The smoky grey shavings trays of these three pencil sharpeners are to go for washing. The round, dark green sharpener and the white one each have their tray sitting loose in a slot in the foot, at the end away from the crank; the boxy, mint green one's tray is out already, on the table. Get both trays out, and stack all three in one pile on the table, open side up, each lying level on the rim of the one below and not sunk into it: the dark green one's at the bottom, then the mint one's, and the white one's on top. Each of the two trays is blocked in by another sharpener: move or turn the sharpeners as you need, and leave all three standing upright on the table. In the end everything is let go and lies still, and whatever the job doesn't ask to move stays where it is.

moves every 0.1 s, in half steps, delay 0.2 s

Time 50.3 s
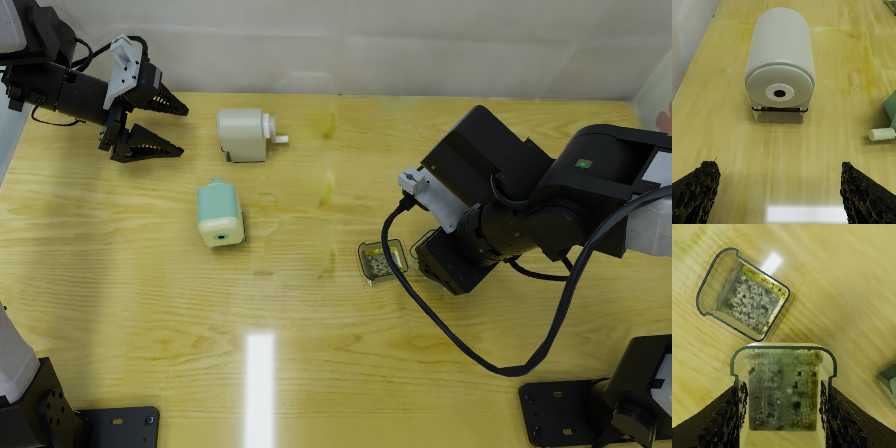C562 R533634306480596519574502568045 L450637356583556503505499400073

R501494511507502504490
R500498506
hold
hold
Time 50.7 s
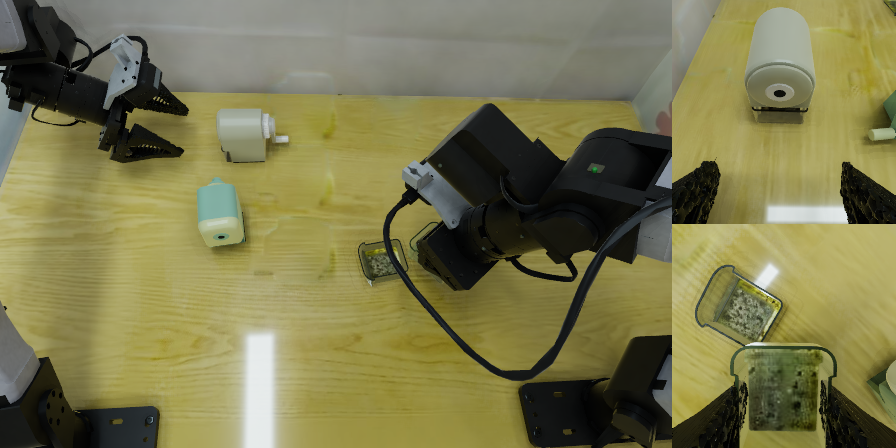C562 R533632308478595524574500567045 L450637356583556503505499400073

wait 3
R483506502500494500490
R464510505500488500490
R444516510500478500490
R426516513502470501490
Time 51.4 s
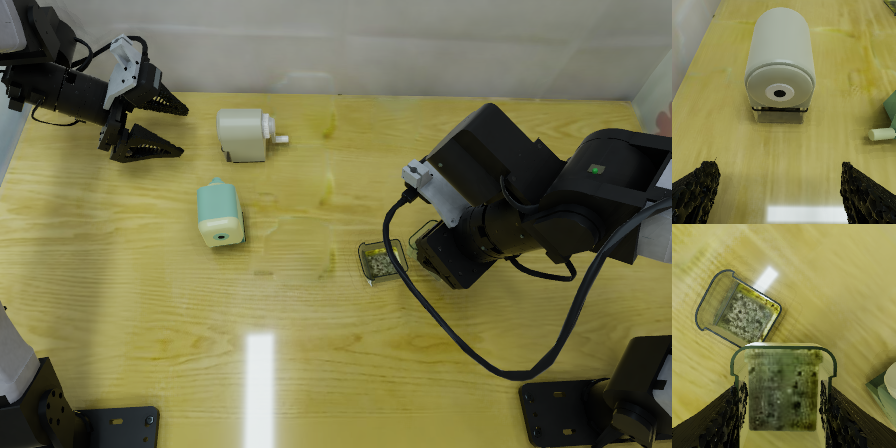C562 R532633308478594524574500567045 L450637356583556503505499400073

R420506520505470505490
R420498522506474510490
R433500517504480509490
R443504511502484509490
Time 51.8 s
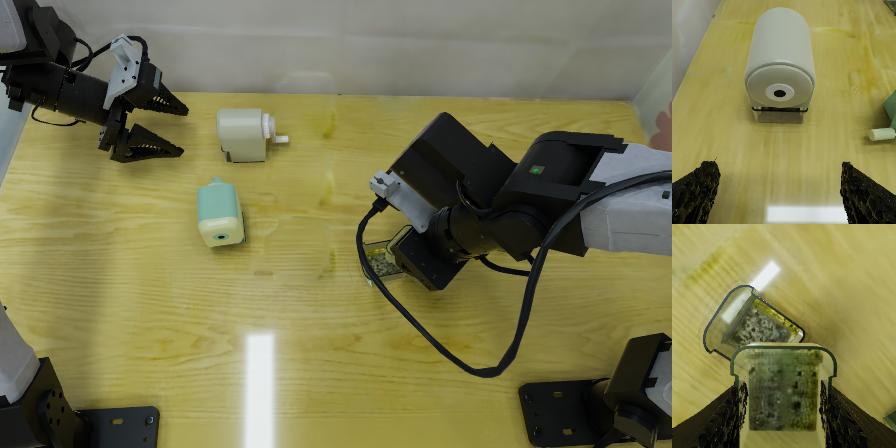C562 R525638310478595522567498574045 L450637356583556503505499400073

R455506504500486506490
R463506500498488506490
R471506498499490504490
R478508496497490503490
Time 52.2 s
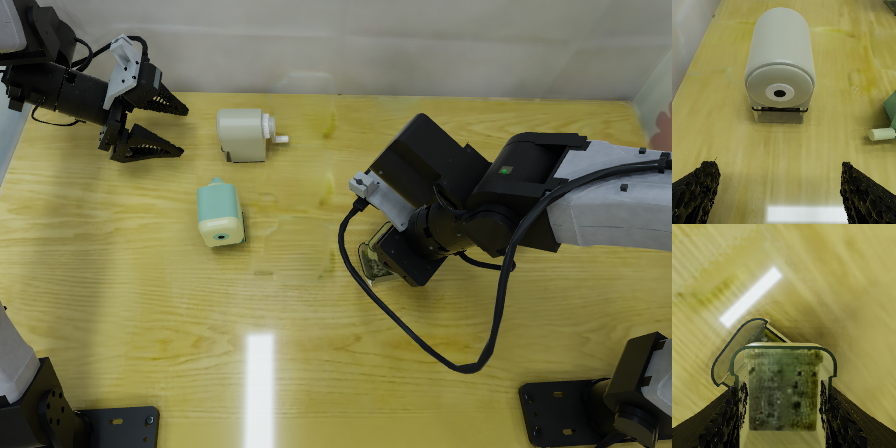C562 R521640312477595523565497576045 L450637356583556503505499400073

R481506495497492503490
R483506493496492501490
R486508492496492501490
R486508492494492500490
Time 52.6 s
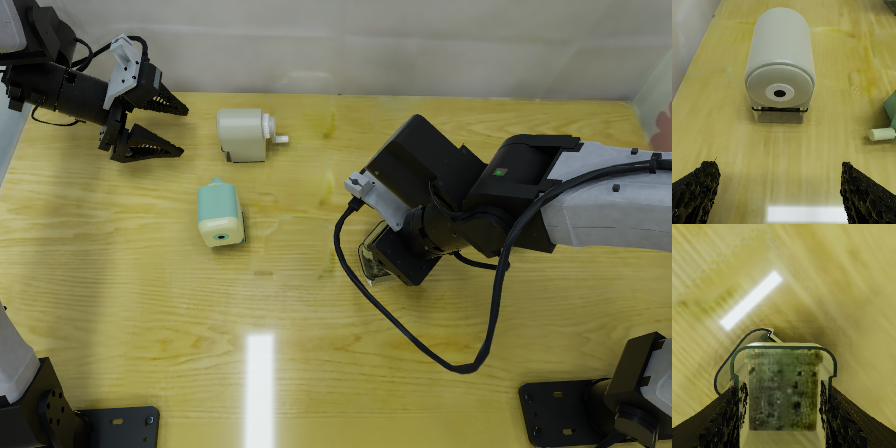C562 R520640312476594524565498576045 L450637356583556503505499400073

R486506492496492501490
R486506492496492501490
R487502494496492501490
R488500497498494501490
R492500498
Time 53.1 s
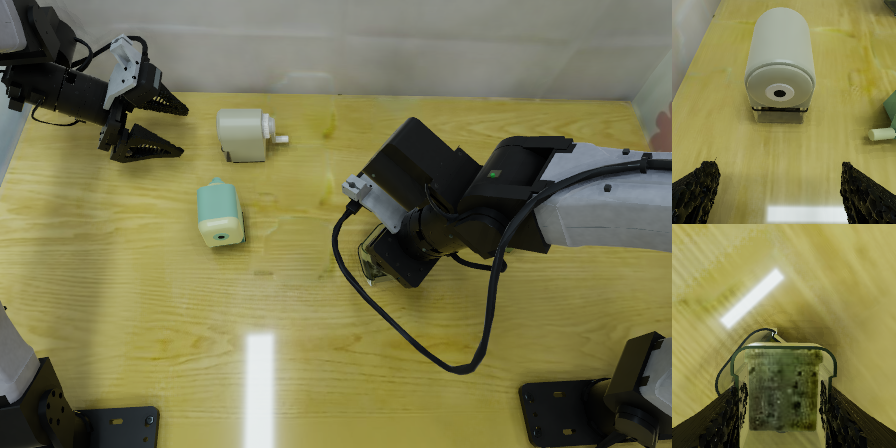C562 R519641311476594522563498577045 L450637356583556503505499400073

R497500497
hold
hold
hold
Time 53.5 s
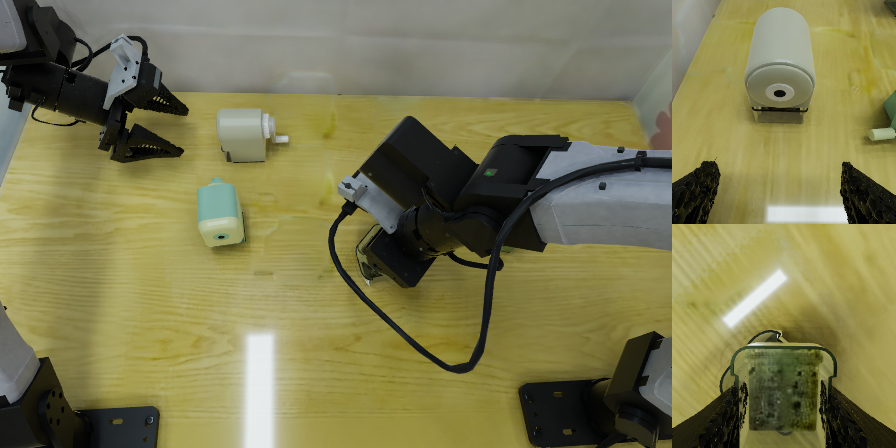C562 R518641311475594521562499579045 L450637356583556503505499400073

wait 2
R502500501500500500530
R502500501500500500530
R502498501500500500519
hold
